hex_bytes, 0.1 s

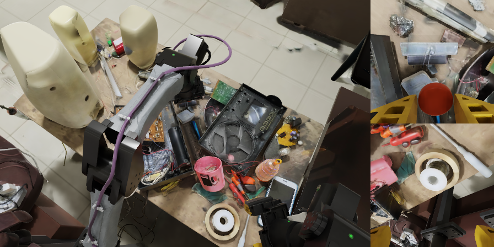R 156 589 19, -33 93 17, 20 25 -95, 71. L 9 648 400, 10 96 28, 98 -15 16, 29. Camera 757, 0 90 43, 100 0 0

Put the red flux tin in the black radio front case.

7FC8057FE7FC7FC7F139779F8A180D7E77FA850FFF
